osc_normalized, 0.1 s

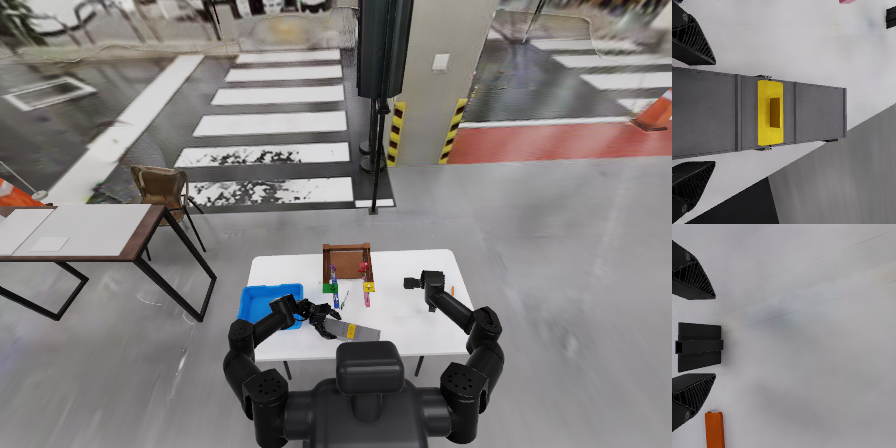R 490 -401 72, -4 -20 -98, 97 -25 1, 66. L 391 67 47, -19 -68 -71, -96 27 -1, 83. Camera -84 47 1376, 65 1 -76, -2 -100 -3

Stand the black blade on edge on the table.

[0.009, -0.019, -0.003, -0.010, 0.004, -0.008, -0.26, 0.000, 0.000, 0.000, 0.000, 0.000, 0.000, -0.61]
